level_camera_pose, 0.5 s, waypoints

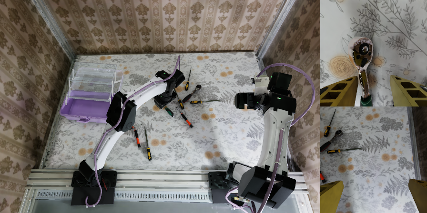R 341 728 424, 2 83 56, 100 -1 -2, 93. L -21 931 540, -9 99 15, 76 -3 65, 42. Camera 954, -4 87 49, 100 5 0
R585682356502583556600499498093 L495733385491599515576497565042

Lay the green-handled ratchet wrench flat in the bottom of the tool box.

L492736383488599512575501566043
